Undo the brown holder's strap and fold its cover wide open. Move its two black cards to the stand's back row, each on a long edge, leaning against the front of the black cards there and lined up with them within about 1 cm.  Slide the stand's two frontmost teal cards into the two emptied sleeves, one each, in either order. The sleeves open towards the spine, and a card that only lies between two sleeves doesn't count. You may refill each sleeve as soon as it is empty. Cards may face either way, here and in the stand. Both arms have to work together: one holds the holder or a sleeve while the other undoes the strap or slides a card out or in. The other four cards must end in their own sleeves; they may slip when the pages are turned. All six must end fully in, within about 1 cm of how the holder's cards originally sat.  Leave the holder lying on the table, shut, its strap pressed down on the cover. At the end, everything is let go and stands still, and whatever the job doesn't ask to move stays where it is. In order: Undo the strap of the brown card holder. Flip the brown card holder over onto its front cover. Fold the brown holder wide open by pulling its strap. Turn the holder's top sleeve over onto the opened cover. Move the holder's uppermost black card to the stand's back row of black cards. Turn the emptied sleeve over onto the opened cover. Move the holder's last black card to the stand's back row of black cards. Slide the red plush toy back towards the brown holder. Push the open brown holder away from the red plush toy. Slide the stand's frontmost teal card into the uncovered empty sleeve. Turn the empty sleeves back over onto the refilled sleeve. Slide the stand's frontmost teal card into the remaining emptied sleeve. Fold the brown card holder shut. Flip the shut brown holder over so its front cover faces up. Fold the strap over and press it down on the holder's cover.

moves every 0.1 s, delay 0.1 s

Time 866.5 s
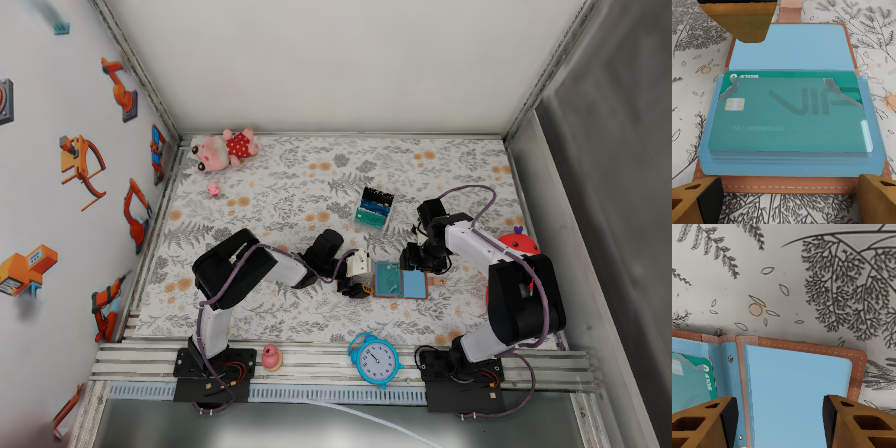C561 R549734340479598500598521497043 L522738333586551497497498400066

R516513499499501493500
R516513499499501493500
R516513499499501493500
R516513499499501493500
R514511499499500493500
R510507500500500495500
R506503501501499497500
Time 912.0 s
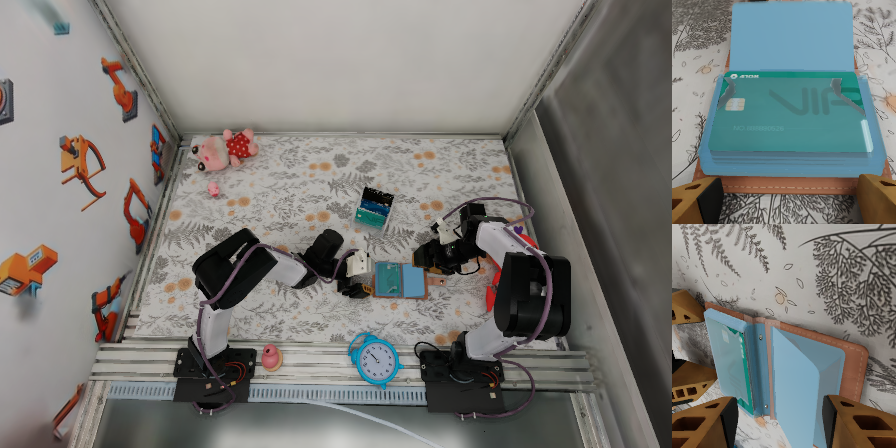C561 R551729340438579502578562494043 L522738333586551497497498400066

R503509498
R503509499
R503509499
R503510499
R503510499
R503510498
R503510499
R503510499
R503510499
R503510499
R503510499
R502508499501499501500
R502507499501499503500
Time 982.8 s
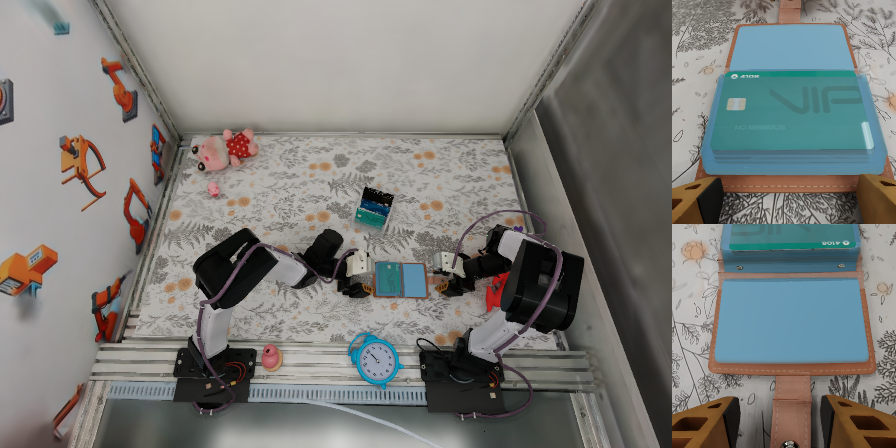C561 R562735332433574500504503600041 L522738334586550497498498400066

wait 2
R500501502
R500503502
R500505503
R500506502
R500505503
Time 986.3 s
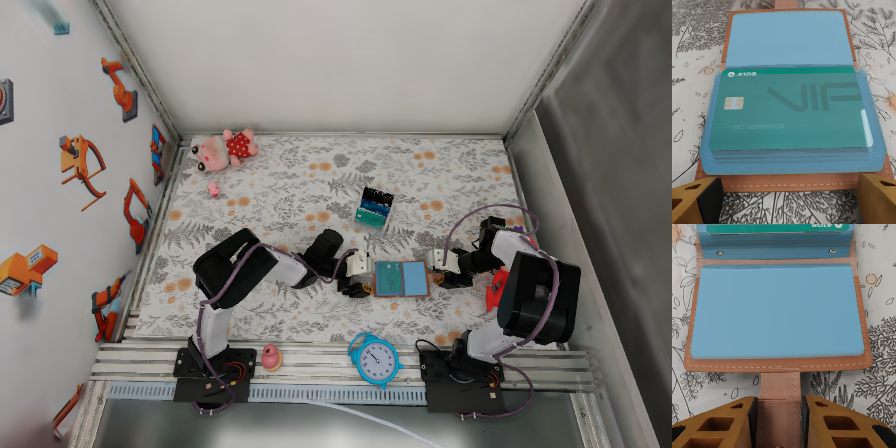C561 R562732335450587502503500600021 L522738334586550497498499400066

R492481497498501494500
R493487496
R493489497
R493489497
R493489497
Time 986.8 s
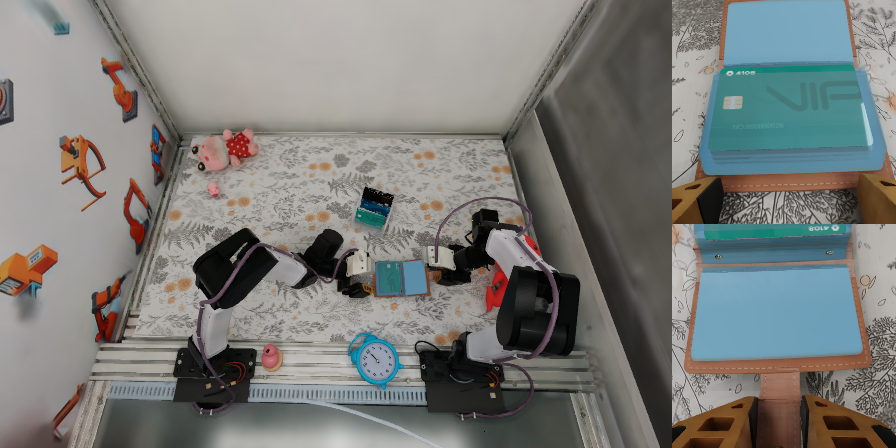C561 R561730335455589502505501600021 L522738334586550497498499400066

R493489497
R493489497
R494489497
R494490497
R495492497
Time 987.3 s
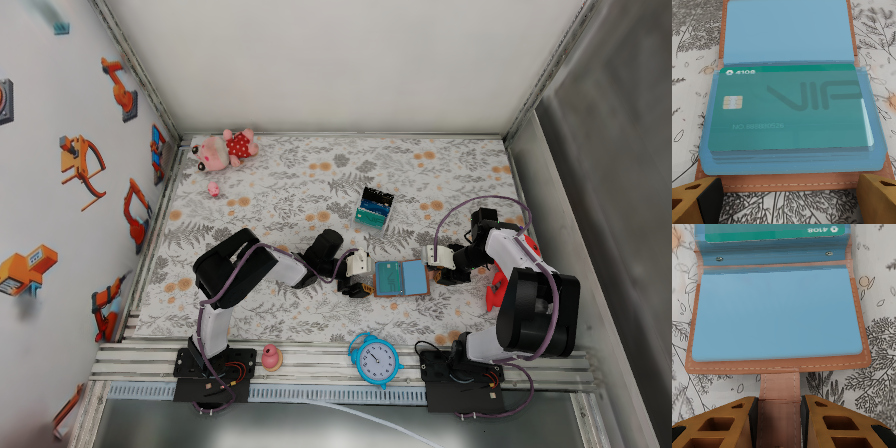C561 R561729335456590501506501600021 L522738334586550497498499400066

R495494498
R495495498
R495495498
R495495498
R495495498
R495495498
R495496498
R496497498
R496498498
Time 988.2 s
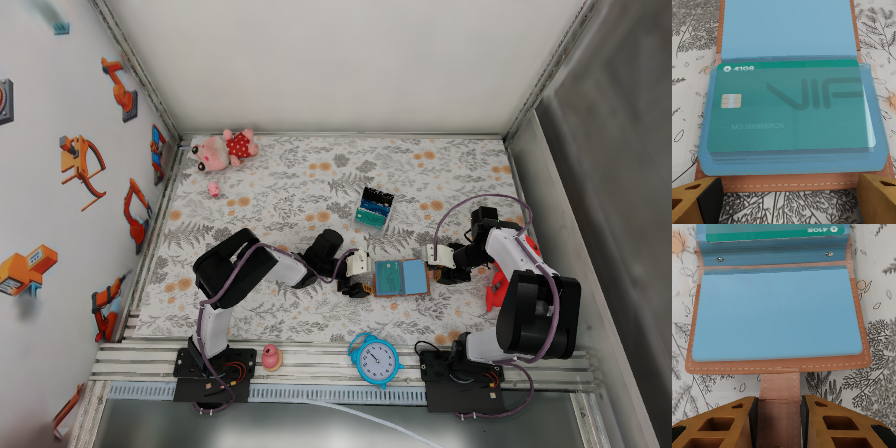C561 R561728335456590501506501600021 L522738334586550497498499400066

R496499498
R496499498
R496499498
R496499498
R496499498
R496499498
R497499498
R497499498
R497499498
R497500498
R493495498499499495500
R488491499499499488500
R484486499499499481500
R480486498499501479500
R477487498498502480500
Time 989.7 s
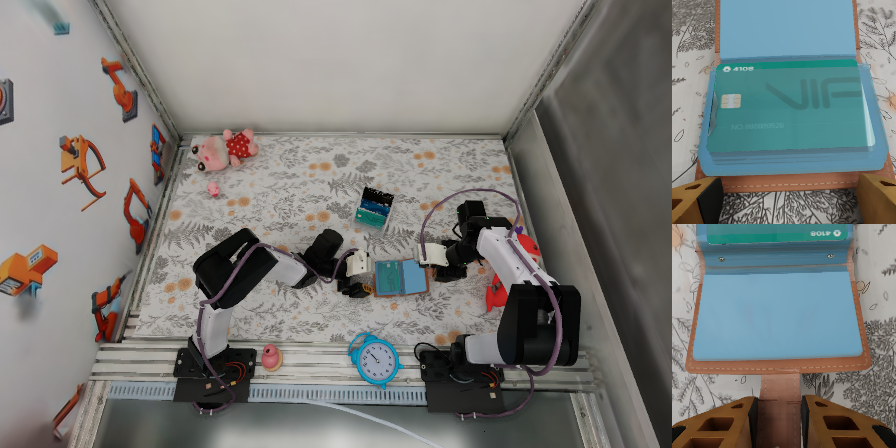C561 R558724335477597501502500600021 L522738334586550497498499400066

R474488499498503480500
R480492499498504489500
R488499500497505495500
R501506500496506498500
R510507509500508496506
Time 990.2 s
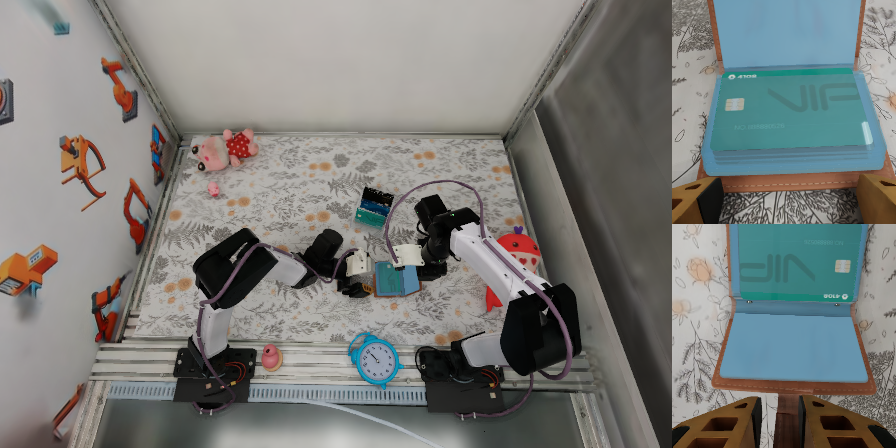C561 R548719331489599495497505600018 L522738334586550497498499400066

R511505516504508495500
R512505519505508494506
R500500500500500500506
hold
R502501504501501499506
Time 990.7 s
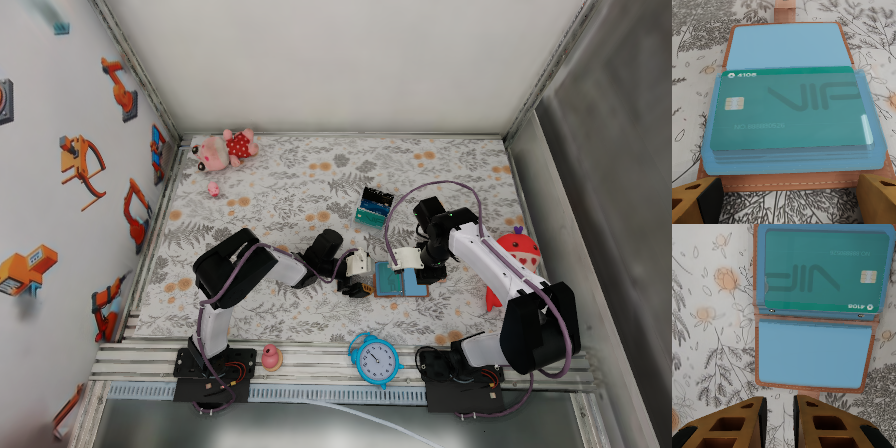C561 R546719327486598489494510599012 L522738334586550497498499400066

R508502512505503497500
R507502512505503497506
R503501506502501498500
R502501503501501499506
R504501506502502498500
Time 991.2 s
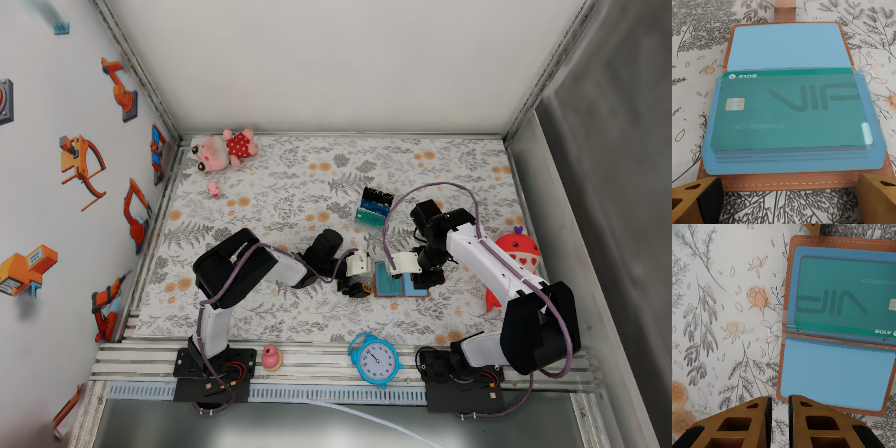C561 R543718323483597483490516598007 L522738334586550497498499400066

R507502512505503497506
R509503515506504496500
R509503517507504496506
R510503518507504495500
R510503518508504495506
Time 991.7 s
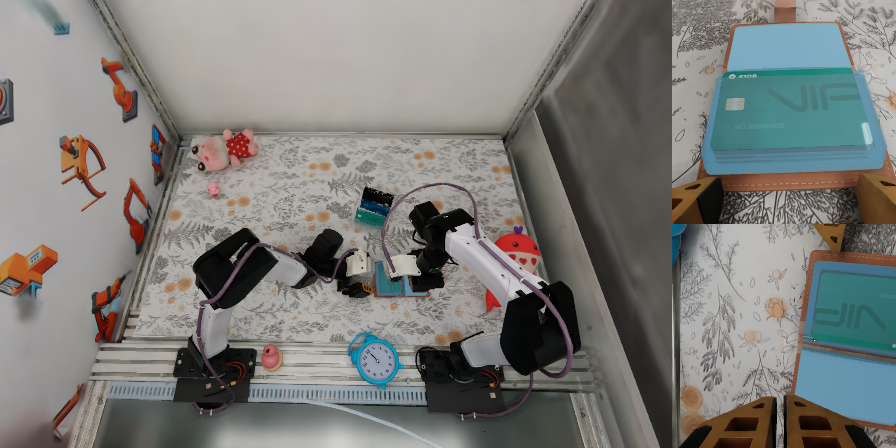C561 R543718322481596480489518598002 L522738334586550497498499400066

R510503518508504495500
R510504519508504495506
R510504519508504495500
R510504519508504495500
R510504519508504495500
R510504519508504495500
R510504519508504495500
R509504517507503495500
R508503514506503496500
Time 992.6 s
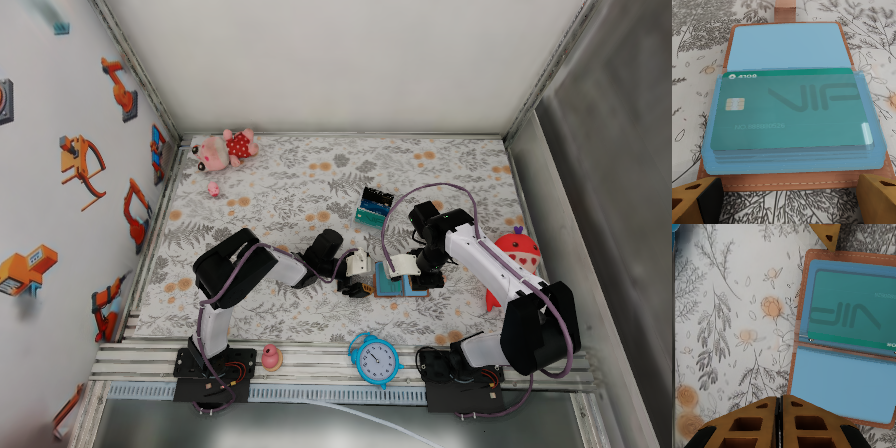C561 R543718324482597483489515598000 L522738334586550497498499400066

R507502510504503497500
R506502507503503497500
R505501506502503497500
R505501505502502498500
R505501505501502498500
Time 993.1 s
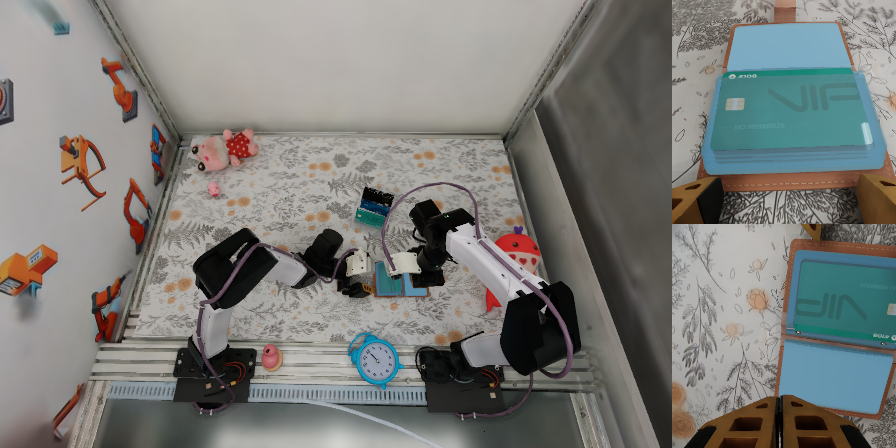C561 R544719325483598486490513599000 L522738334586550497498499400066

R505501504501502498500
R504501504502502498500
R504501504502502498500
R504501504501502498500
R504501504501502498500
R504501504501502498500
R504501504502502498500
R504501504502502498500
R504501504501502498500
R503501504
R503501504
R503501504
R503501503
R503501503
R503501503
R502501503
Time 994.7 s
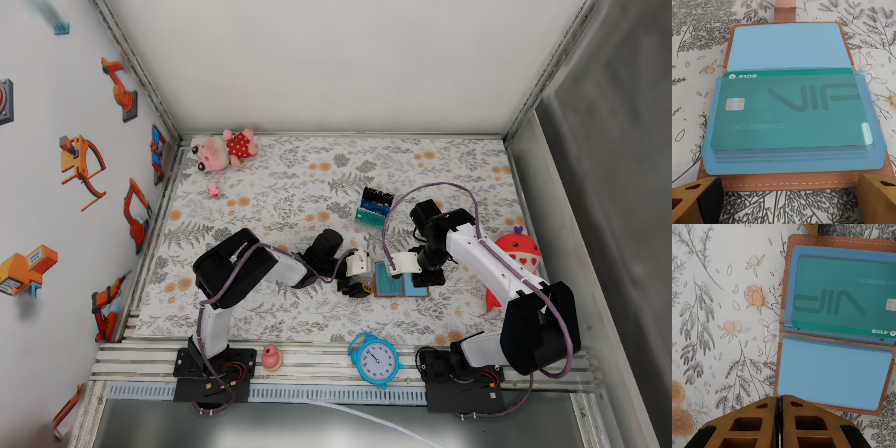C561 R545719325484598486491513599000 L522738334586550497498499400066

R502501503
R502501503
R502501503
R502501503
R502501503
R503501505500509499514 L499497500
R503502507499517499507 L499494500
R503503508498523499500 L498491500
R502503508497525499500 L498489499
R502504508496527499505 L498486499
R501505508496527499505 L499483498
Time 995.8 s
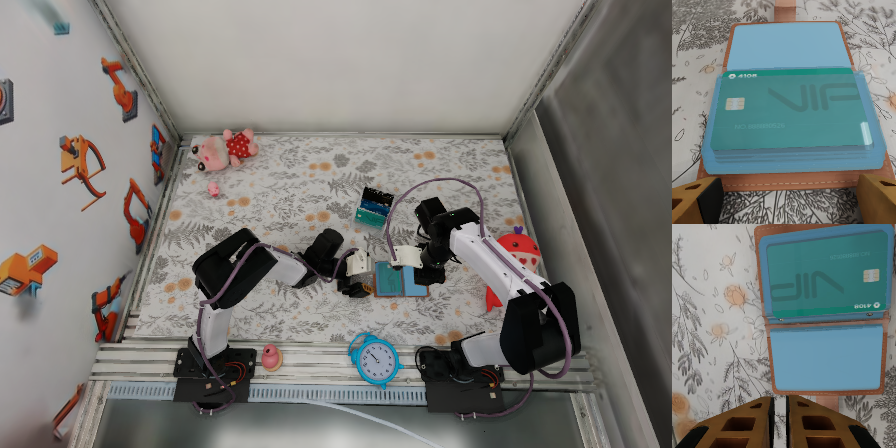C561 R547719328483598489516513598006 L522738334586551497498498400066

R500506508495528499507 L500481499
R500506508495528499500 L502478500
R500506508495529500506 L503475501503501497500
R500505508495529500500 L504473501503501496500
R500506508495528500506 L508473502504501495500
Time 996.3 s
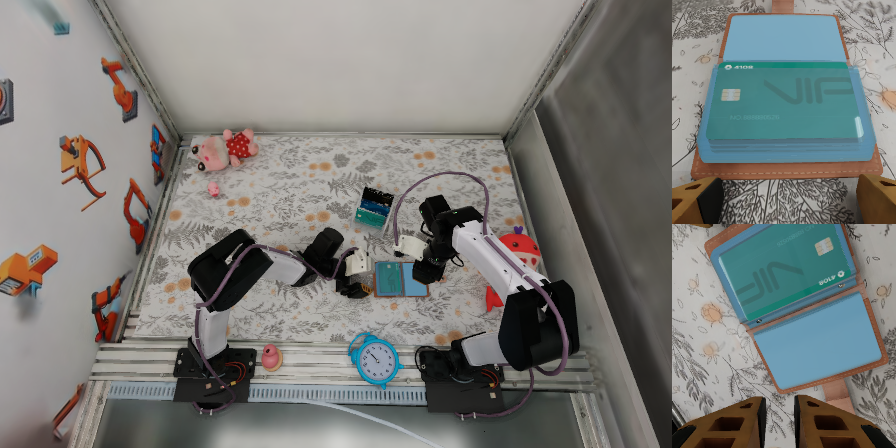C561 R549720331482598492548516586016 L520737333583555496499494400066

R499506508495528500500 L512474504505501494500
R499506508495528500506 L515475505505501494500
R499506509495529501500 L517475505506501494500
R500506509495529501506 L519476504506502493500
R499506509496529501500 L520476505507502492500
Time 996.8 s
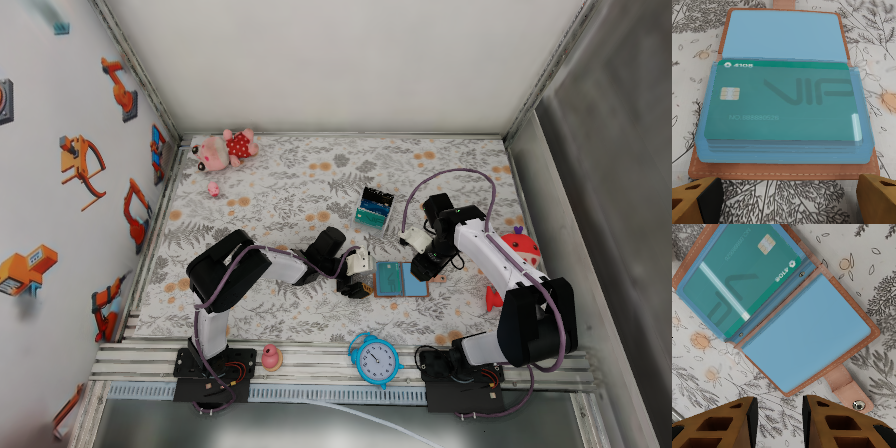C561 R550721334481598494574518564024 L521737333582557496500492400066

R499506509496528501506 L521476505507502492500
R499506509495528501500 L522477506507502491500
R499507509495529501506 L520478506507502491500
R499507509495529500500 L518479506507503491500
R499506509496529500506 L516480505507503491500
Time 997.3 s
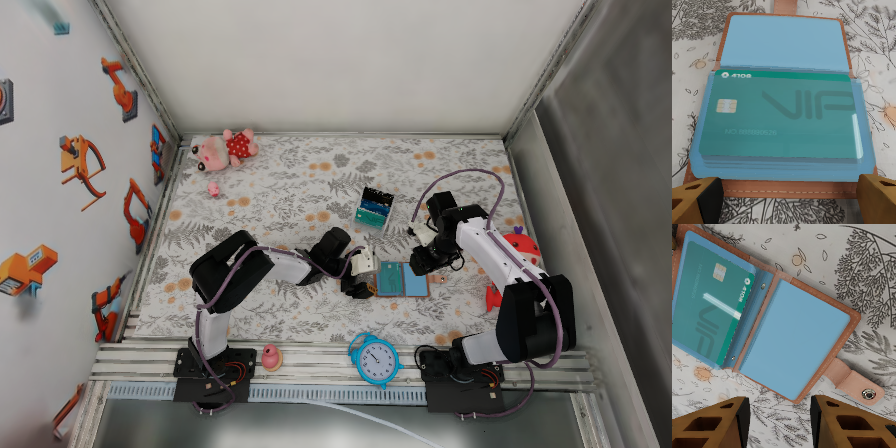C561 R552722336481598497592519535032 L523737333582558496501492400066

R500506510496529500500 L516481505507503491500
R501506510496529500506 L515482505507503491500
R502507510496529500500 L515483505507503491500
R503511510497521500500 L515483504507503491500
R505515509498513499500 L515483504507503492500
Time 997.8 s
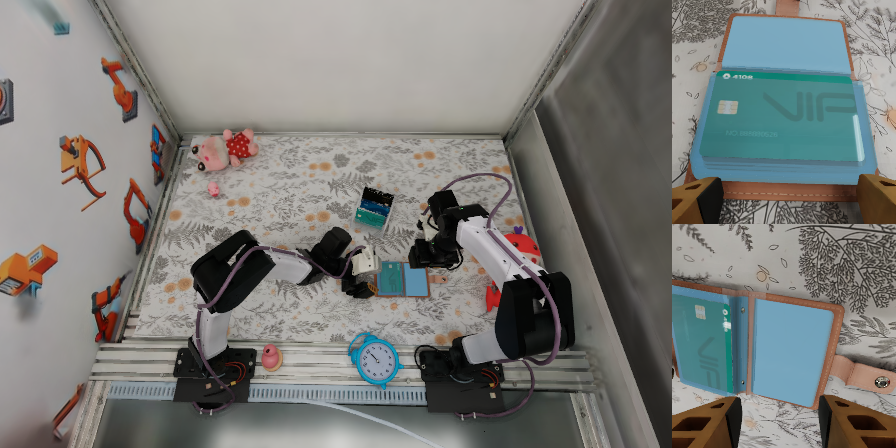C561 R553723338480598500598520502039 L524737333582557496501492400066

R506519508499506499500 L514483504507503492500
R507522506499503499500 L514483504507503492500
R507522504 L513483504507503492500
R506521504 L513483504507503492500
R504518503 L513483504507503492500
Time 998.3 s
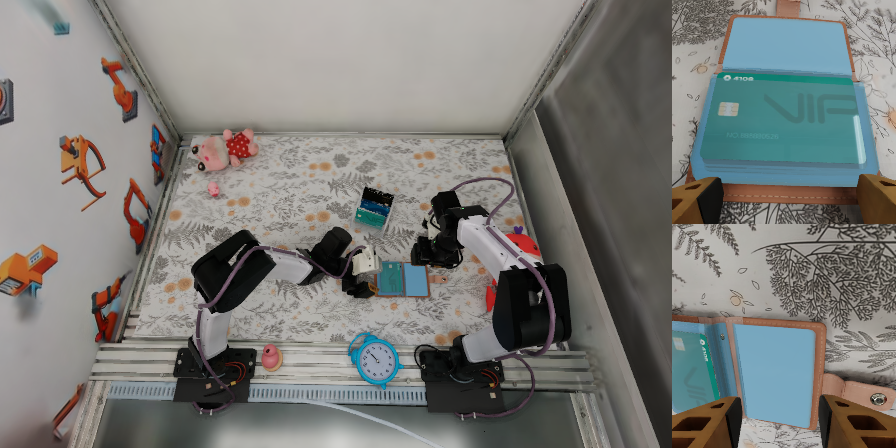C561 R555728341480598500598520495039 L524737333582557496501492400066

R503514502 L513483503507503492500
R503514501 L513483503507503492500
R503515501 L513484503507503492500
R504517500498497498500 L512484504507503492500
R504517499498497498500 L512484503507503492500
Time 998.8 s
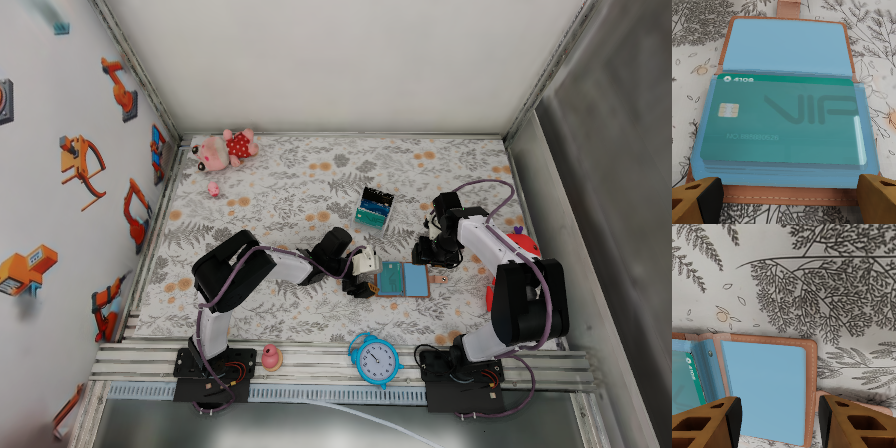C561 R556730342480598501598520494039 L524737333582557496501493400066

R503514499499497499500 L512483503506503493500
R503511498 L512484503506503493500
R503509498 L512483503506503493500
R502509497 L511483503506503493500
R502509497498498499500 L511484503506503493500
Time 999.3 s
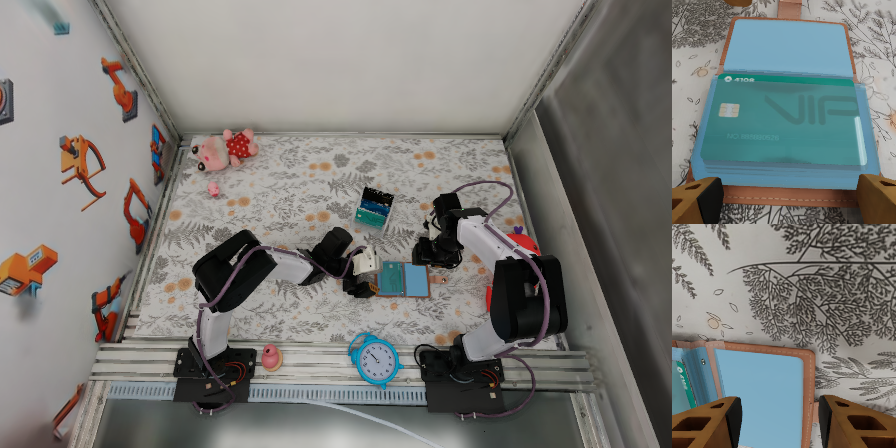C561 R557732343480598501598520495039 L525737333582557497501493400066

R502509497498498499500 L511483503506503493500
R502508497498498499500 L511483503506503493500
R502508497498498499500 L511483503506503493500
R501508497498498499500 L511483503506503493500
R501508496498498499500 L511483503506503493500
R501508496498498499500 L510484503506502493500
R501508497498498499500 L510484503506502493500
R501508497498498499500 L508486503505502494500
R501508497498498499500 L506488504504501495500
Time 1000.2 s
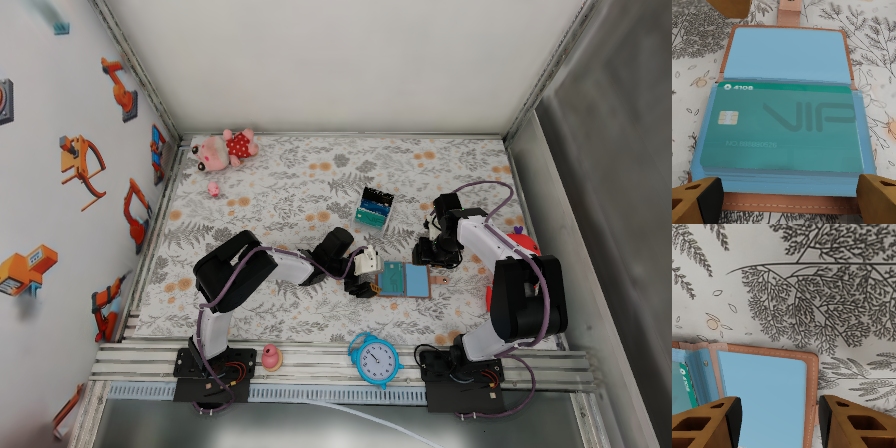C561 R557732343480598501598520495039 L526736333583555497500494400066

R501508497498498499500 L505488504504501495500
R501508496498498499500 L505488504504501495500
R501507497 L505489504504501495500
R501505498 L505489504504501495500
R501504499 L505489503503501496500
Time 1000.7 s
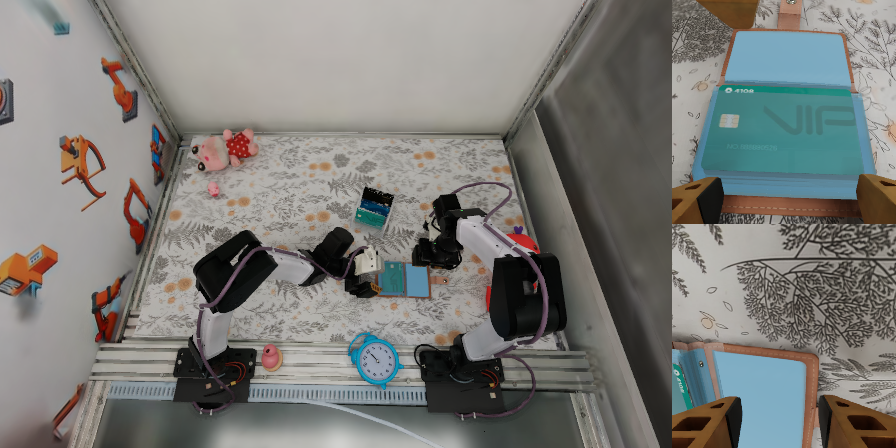C561 R557733342480598500598520495039 L526736333584555497500495400066

R501504498 L504489503503501496500
R501504498 L504489503503501496500
R501503498 L504489503503501496500
R501503498 L504490503503501496500
R501503498 L504490503503501496500
R501503498 L504490503503501496500
R501503498 L504490503503501496500
R501503498 L504490503503501496500
R501503499 L503491502503501497500
R501502499 L503492501502501497500
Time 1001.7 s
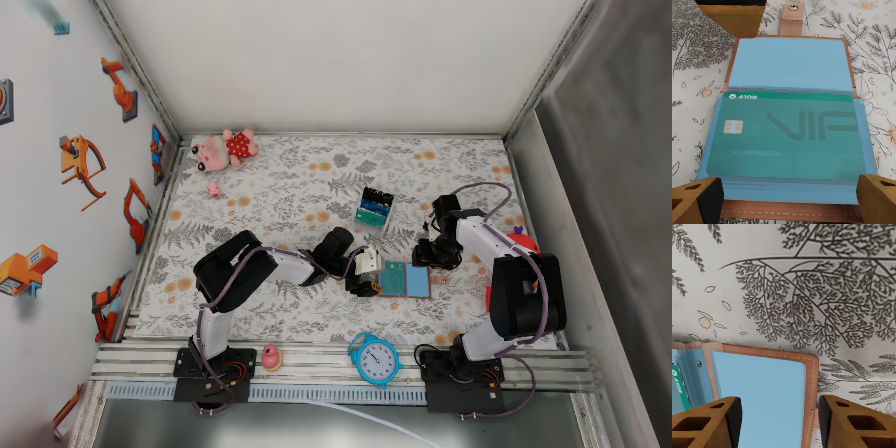C561 R557734342481598500598519496039 L527735334585553498500496400066

L502494501
L501495500
L501496500
L500496500
L500497500
